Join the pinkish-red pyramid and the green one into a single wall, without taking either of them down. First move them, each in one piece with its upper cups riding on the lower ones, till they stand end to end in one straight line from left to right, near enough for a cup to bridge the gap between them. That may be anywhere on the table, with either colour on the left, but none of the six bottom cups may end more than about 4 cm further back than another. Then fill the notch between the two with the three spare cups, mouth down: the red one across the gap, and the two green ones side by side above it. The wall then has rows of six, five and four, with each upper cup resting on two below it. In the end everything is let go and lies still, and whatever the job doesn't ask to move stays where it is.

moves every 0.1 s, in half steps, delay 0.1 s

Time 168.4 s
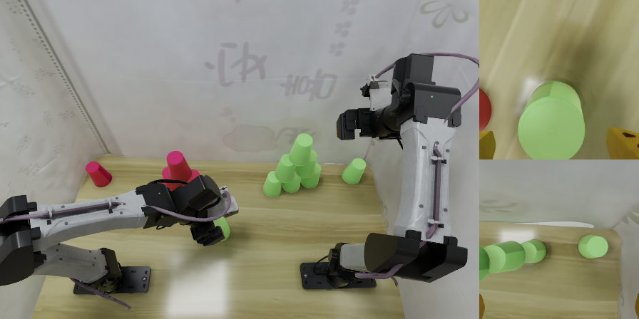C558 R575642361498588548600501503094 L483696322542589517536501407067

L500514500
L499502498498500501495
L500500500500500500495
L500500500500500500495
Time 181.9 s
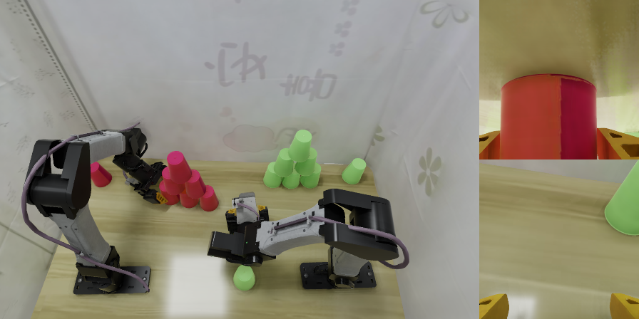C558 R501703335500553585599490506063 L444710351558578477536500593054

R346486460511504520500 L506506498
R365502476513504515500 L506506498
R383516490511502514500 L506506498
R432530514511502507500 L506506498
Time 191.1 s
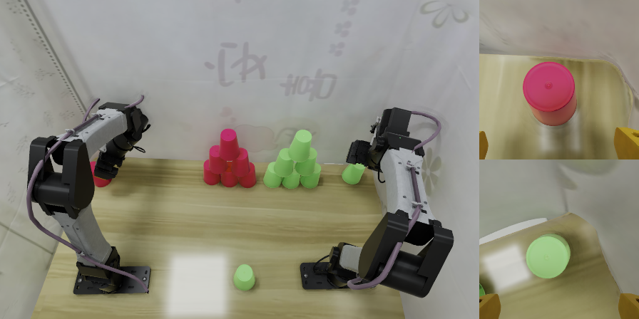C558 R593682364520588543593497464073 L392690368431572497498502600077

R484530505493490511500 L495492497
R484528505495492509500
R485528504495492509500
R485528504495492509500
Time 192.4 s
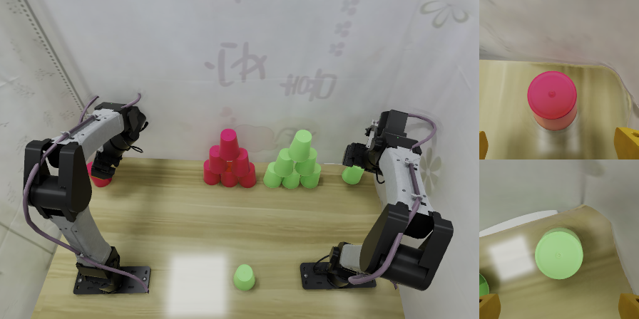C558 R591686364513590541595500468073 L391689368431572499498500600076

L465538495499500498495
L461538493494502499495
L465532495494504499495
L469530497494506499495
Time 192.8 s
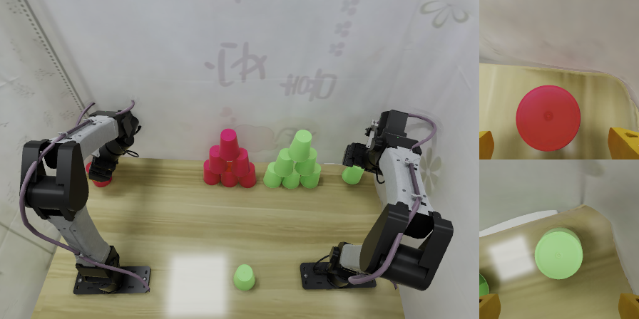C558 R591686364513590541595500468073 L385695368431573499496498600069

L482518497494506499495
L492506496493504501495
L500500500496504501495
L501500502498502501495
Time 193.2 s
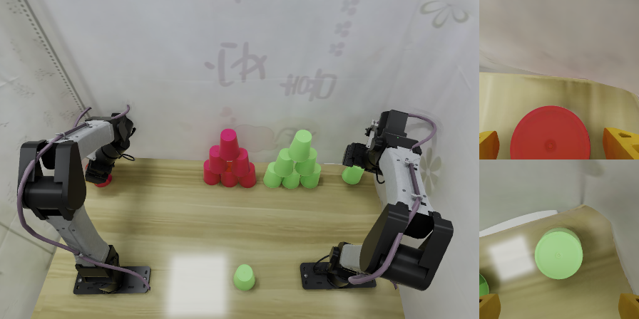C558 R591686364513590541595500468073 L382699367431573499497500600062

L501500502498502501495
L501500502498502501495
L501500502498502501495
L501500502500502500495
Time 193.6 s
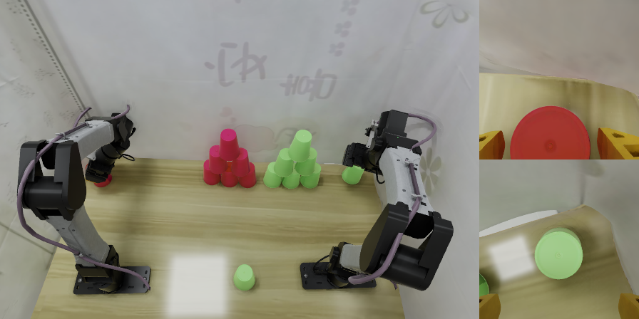C558 R591686364513590541595500468073 L382699367431573499498500600055

L503500500500500500495
L503500500500500500495
L502500499500500500495
L502500499500500500495
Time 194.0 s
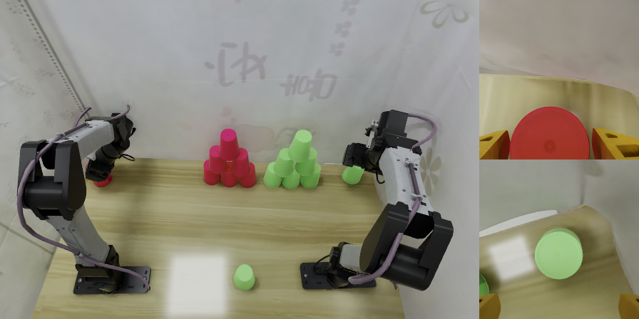C558 R591686364513590541595500468073 L382698367431572499498500600049

L503500500500500500495
L502500499500500500495
L500500500500500500495
L500500500500500500495
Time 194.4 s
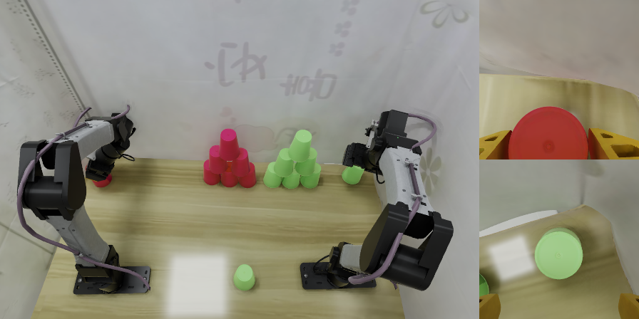C558 R591686364513590541595500468073 L382698367431572499498500600045

L500500500500500500495
L500482500507500499508
L500466500513500500500
L511442501520502499500
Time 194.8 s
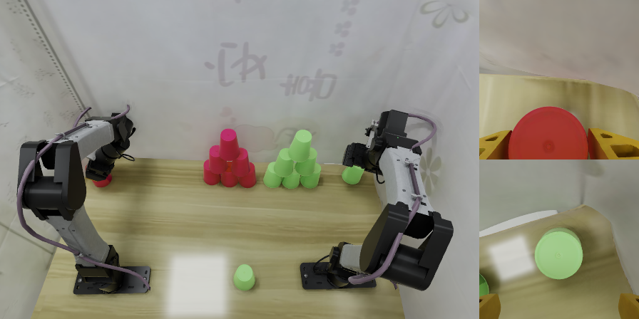C558 R591686364513590541595500468073 L382698367431572499498499600044

L521424504523506499500
L559414512517516499500
L593408522513524497500
L622404542515530496500
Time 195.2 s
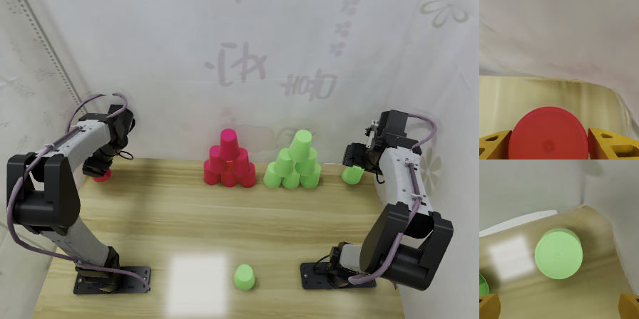C558 R591686364513590541595500468073 L387687366431572507504494600044

L631398550517532496500
L637402548516532495500
L640412546516534495500
L642426544515534496500
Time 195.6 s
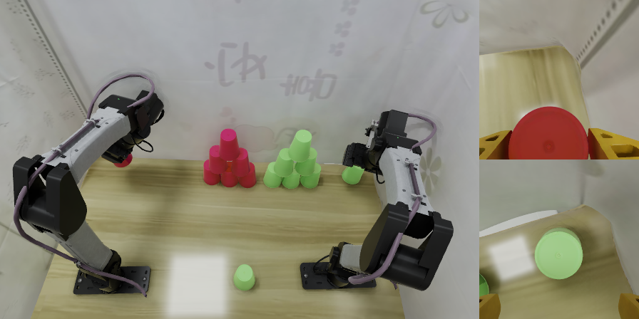C558 R591686364513590541595500468073 L409671371436572525526490596044

L645434539510534500500
L646436536511534501500
L648436536516536500500
L650438532517536499500
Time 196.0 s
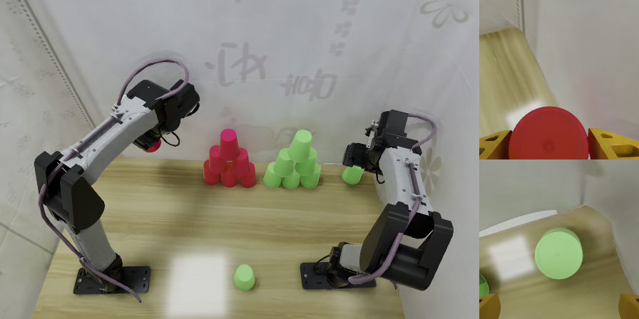C558 R591686364513590541595500468073 L433659376443571542547486587044

L651440527518536500500
L653446523520538502500
L653450520521540504500
L655454513522542505500
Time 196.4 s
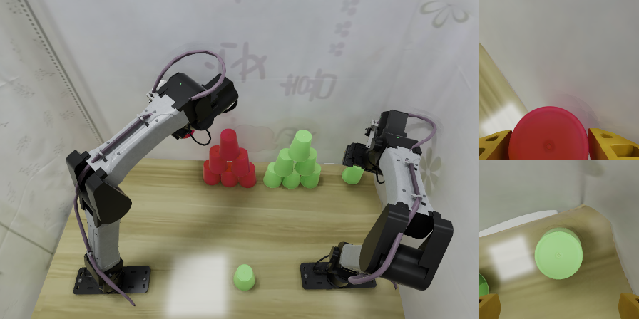C558 R591686364513590541595500468073 L459649379456566561564475573044

L656458507522544508500
L657468496522546511500
L657476490521546514500
L654494467512556524500
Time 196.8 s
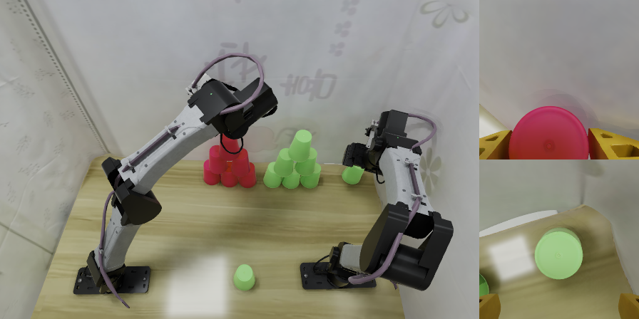C558 R591686364513590541595500468073 L485641379473557578579467552044

L649512448502564537500
L626540433488570551500
L611558430479570556500
L577578452473556546500
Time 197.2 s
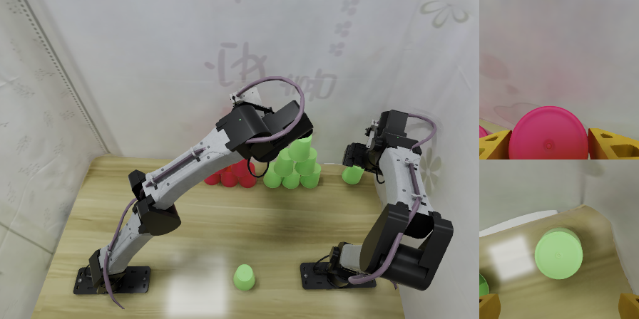C558 R591686364513590541595500468073 L508642370491553584595480522044

L554592474468542534500
L532598495467524519500
L515594506469514510500
L509580514472506500500
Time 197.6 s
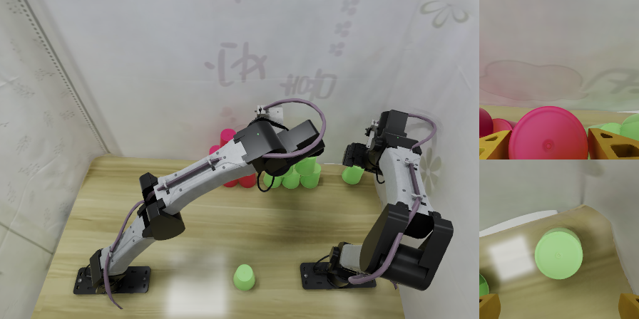C558 R591686364513590541595500468073 L516655365497564577600499504044

L499578514472504500500
L499554508482504494500
L500548500491504495500
L496516495496504495500
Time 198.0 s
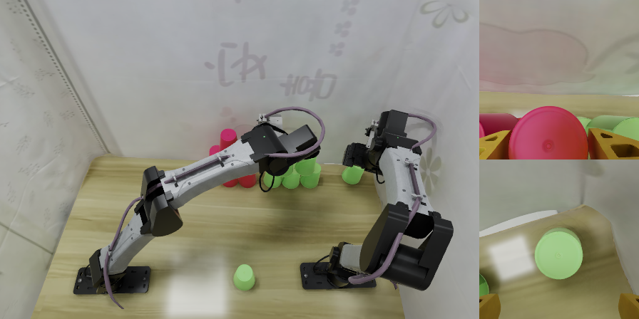C558 R591686364513590541595500468073 L517671367496572570600502503044

L496488498499502493500
L499474498501502492500
L500472500500502490500
L500476500499502493500
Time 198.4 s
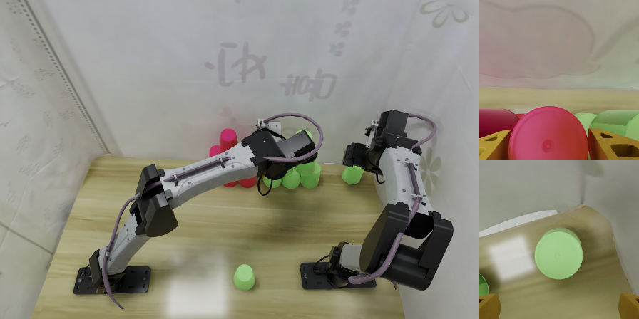C558 R591686364513590541595500468073 L516673366496572569600503502044

L500480500499502493500
L501484502499500493500
L501490502
L500496503
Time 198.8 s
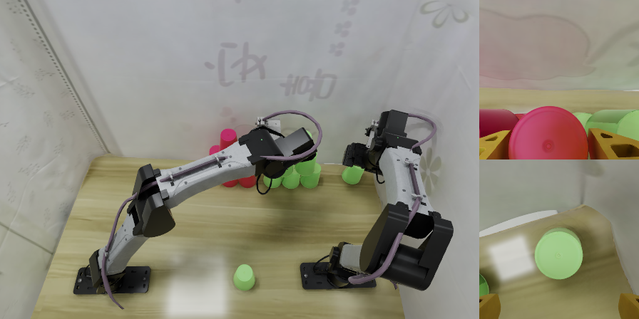C558 R591686364513590541595500468074 L516671366499572569600500502044

hold
hold
hold
hold
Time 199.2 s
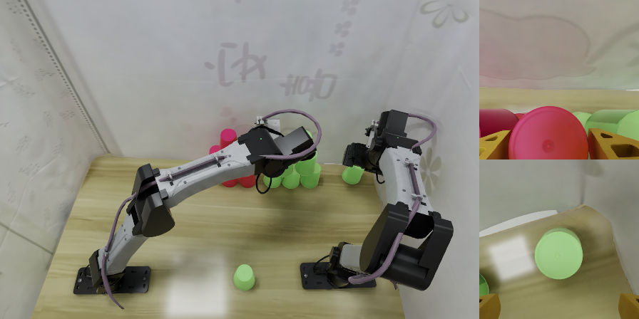C558 R591686364513590541595500468074 L516671366499573569600500502044

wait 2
R502516509 L500508503501502502500
R504532517 L499516506
R505552519498500501495 L495528504
R502568512494500502495 L490538500498502507500
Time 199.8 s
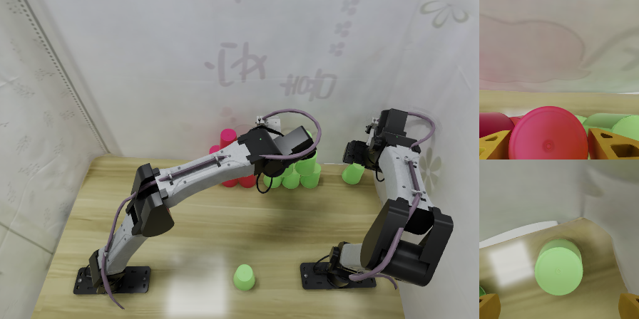C558 R592687368514589544595500468073 L517671367501572570600497502044

R499570506491500502495 L490534498498502507500
R499564506493500504495 L492526496499502506500
R496544498494500502495 L493518495
R495528491 L493514495
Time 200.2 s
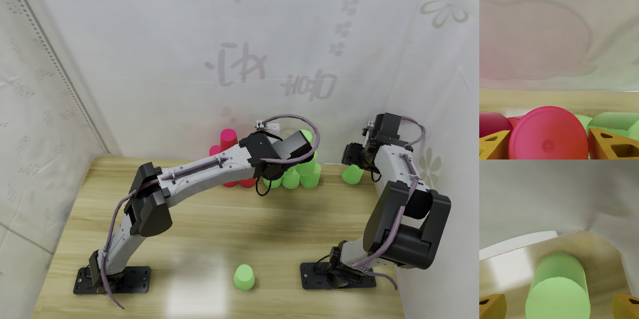C558 R594695372514589543595500468065 L517676367500572569600499501044

R493518488 L492512496
R494514489 L493510495
R494516489496500501495 L493510495
R494516489496500501495 L495508497
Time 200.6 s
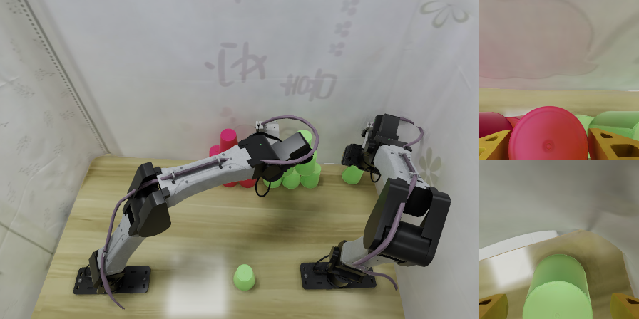C558 R594696372514589543595500468062 L517677367500572570600499501044

R495512491496500501495 L495508497
R496506495498500501495 L495508497
R497504497500500500495 L495506497
R499504498500500500495 L496504498
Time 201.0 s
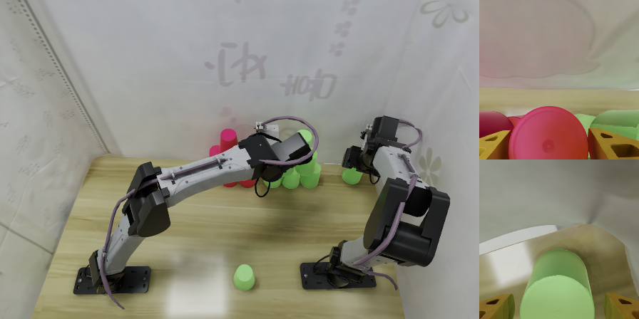C558 R593698370513590542595501468054 L516677367500572569600499501044

R500500500500500500495 L499504498
R501496502500500500495 L499504498
R501498502500500500495
R501496502500500500495
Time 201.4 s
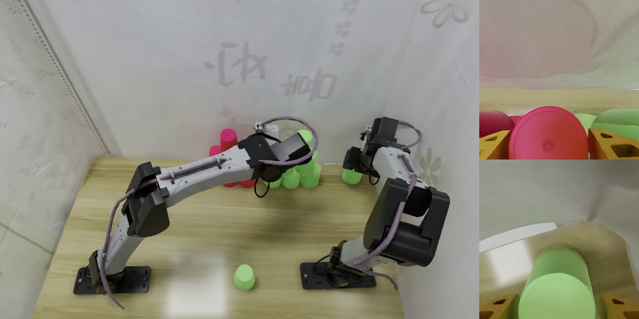C558 R593699370513590541595501468047 L516677367500572569600499501044

R501496502500500500495
R500496503502500499495
R500496503502500499495
R501496502500500500495
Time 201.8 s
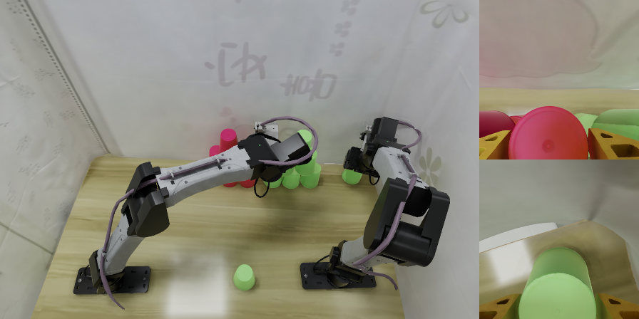C558 R593699370513590541595501468044 L516677367500572569600500501044

R501496502500500500508
hold
R500496503
R501496502
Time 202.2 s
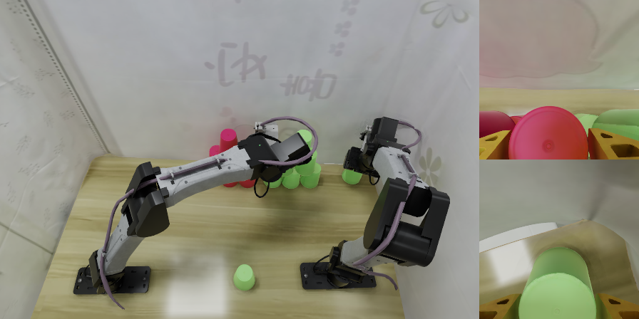C558 R593699370513590541595501468044 L516677367500572570600500501044

hold
R501496502
R500498503
R501498504
R501498504
R503498503
hold
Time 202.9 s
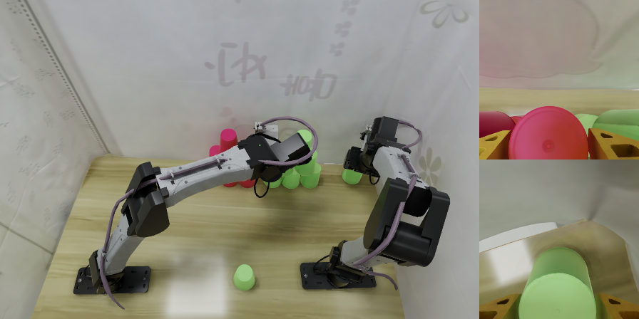C558 R593698370513590541595501468044 L516677367500572570600500501044

hold
hold
L500502500498500501514
L500502500498500501508
L503486500500500497500
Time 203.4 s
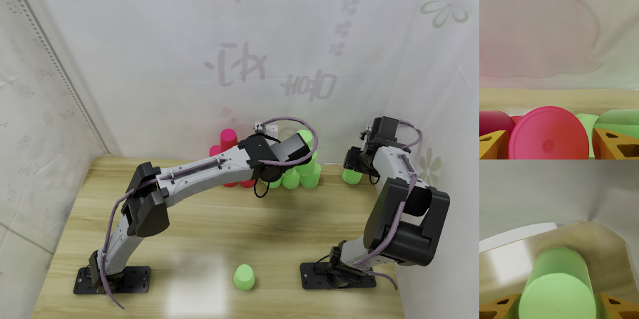C558 R593698370513590541595501468044 L515677367499572570600500501052

L503470500504500492500
L503448497504500486500
L502430493505498481500
L500438474490494475500
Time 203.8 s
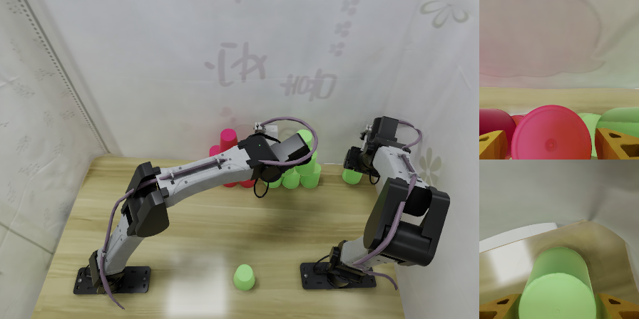C558 R593698370513590541595501468044 L515677367499572569600500501053

L499456457476490471500
R498480501507500496500 L500484433449492466500
R498462501515500496500 L499504413430494464500
R494434499521494491500 L498514403423518475500
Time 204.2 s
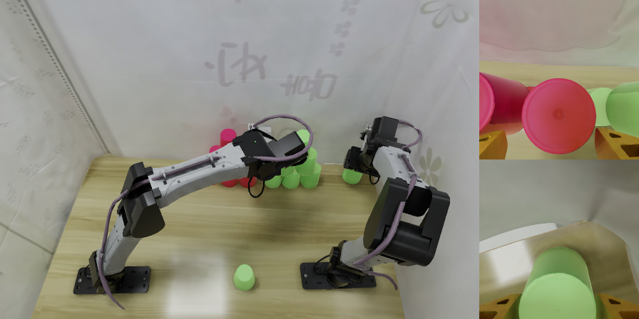C558 R593698370513590541595501468044 L511677359498582557600499504053

R487410497525488487500 L497518404425540484500
R469386500522468482500 L488520412437568495500
R448370503515450477500 L487524415446588500500
R432352512516432472500 L491514422458600499500
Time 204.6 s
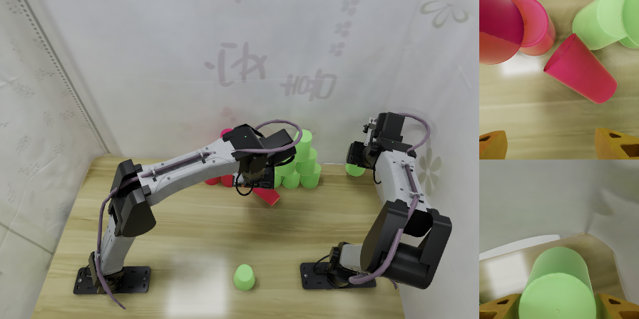C558 R591684370515585551597498475044 L508683346507597524599496487053

R419346512516420469500 L493500428467608494500
R411350508515414467500 L494486435473610489500
R404354506513412466500 L495478440476612483500
R396360499515410467500 L496474444478612476507
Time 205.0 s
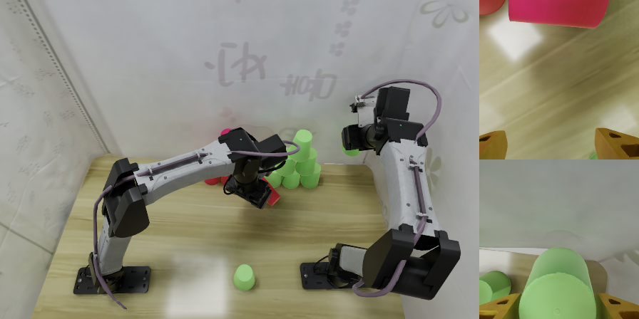C558 R579660372505580560598485512044 L505687335510600501580493440053

R392368498516410469500 L494474445480612472507
R383388492511410476500 L493470447479612468508
R375400489508410481500 L493466447478612464500
R361420479502416496500 L495462450479610458506
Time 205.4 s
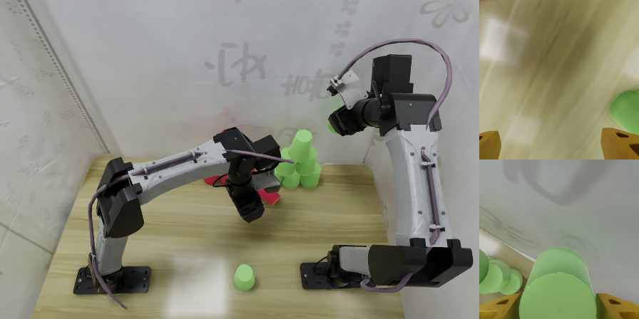C558 R561637372488576564580470552044 L503686328512598483537480409062

R349436470496420508500 L496462451478608454500
R341470460481428521500 L498460450478606448506
R336496453467434527500 L499460452477606444500
R361536459457450520500 L501462450476604439506
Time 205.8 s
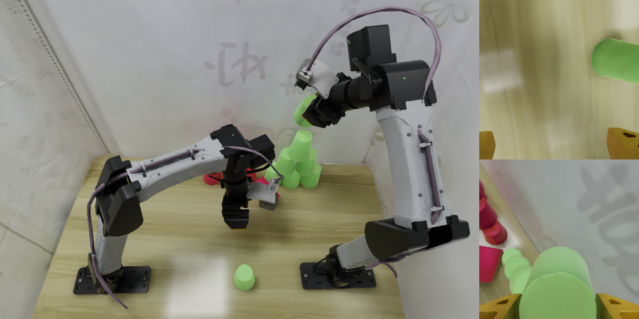C558 R538627367461578549553476581044 L500684321512593465482467407069

R385560470452462511500 L503466453477602436505
R433570485461480496500 L508472452477598431500
R466570497471490487500 L509478451477596428500
R497568503482498481500 L510492443476594427500
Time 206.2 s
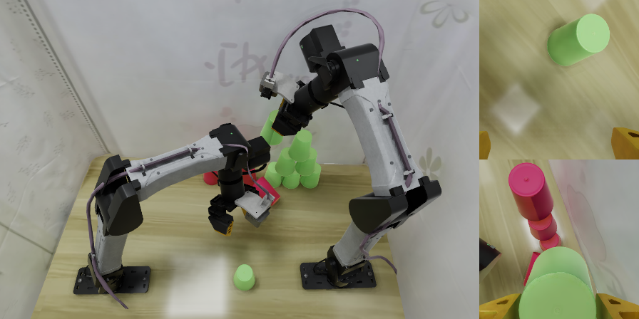C558 R521636365452585522536496593044 L498681314512585449432470433074

R515572503485500476500 L510504433475592425500
R523572502489500483500 L515524423478574438500
R523566502493500495500 L523538417481554448500
R518546493 L524530429485530466500
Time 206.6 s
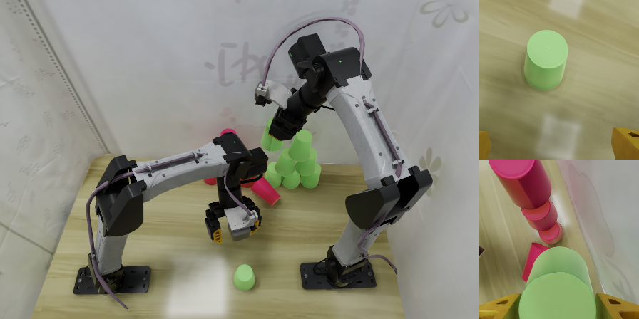C558 R521646367459590517536499593044 L497685305510577437405489471074

R517516483 L520512445486512480500
R509494480 L519490469489502486500
R508490481 L516480479490498488500
R506494482 L516476485491496489500
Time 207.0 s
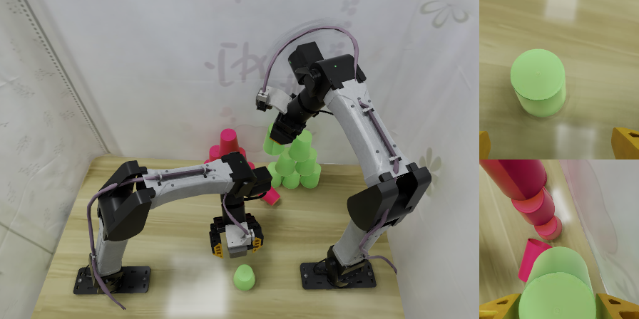C558 R523650367460590516536500593044 L498691299508575434402495481074

R505498483 L516476485491496489500
R503498487 L516474485491498489500
R501498492 L514474486491498489500
R501500494 L514478489492498491500
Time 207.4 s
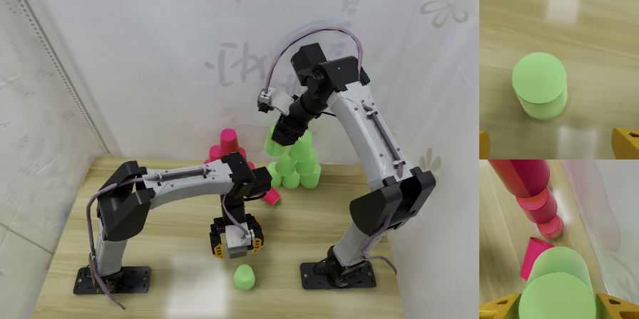C558 R523650366459590516536500593044 L498691298510574433402496481074

L511484494495498494500
L507490496
L506494501
L504496502
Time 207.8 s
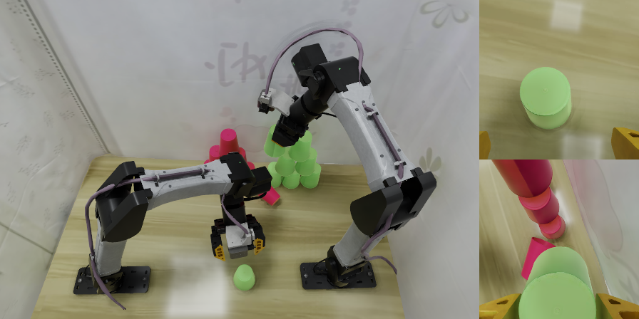C558 R523650365459590515535500594044 L499689297512571431402498481074

L505498503
L505498503
L504498502
L503498503
hold
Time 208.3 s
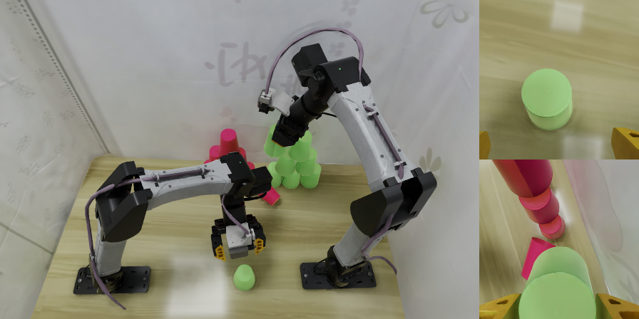C558 R523650365459590515535500594044 L500689297513571431402498480074

hold
hold
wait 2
R496494485 L488496510504492507500
R492488468 L477490519506484513500
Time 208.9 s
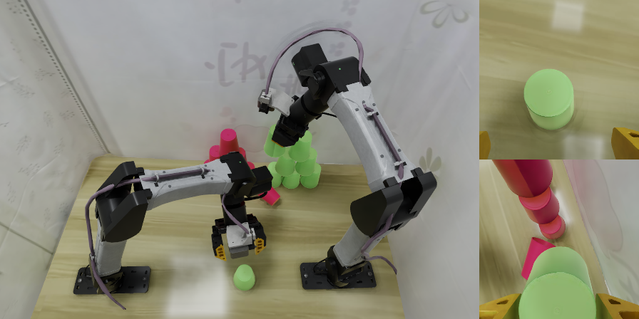C558 R523650365459590515535500594044 L500688297513571431402499480074

R487480449 L452478536509466526500
R482476437 L426470552510450538500
R504488432495518497500 L395468570512430552500
R528502433491536495500 L377472577514418561500
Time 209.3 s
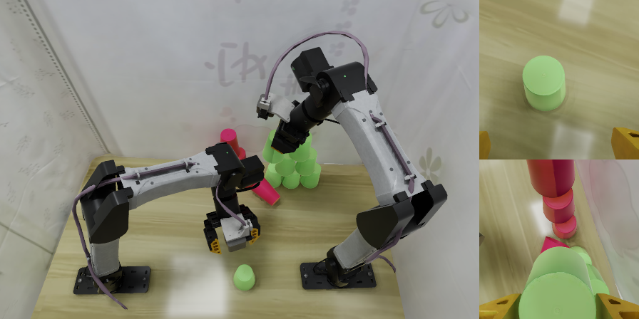C558 R522646357457589516535500594044 L495682302518576438407493464074

R569528446487564490500 L371474579514408561500
R598544459486584489500 L368474579515404560500
R620560480487600487500 L364476577514400555500
R631568496490608488500 L365480574516398551500
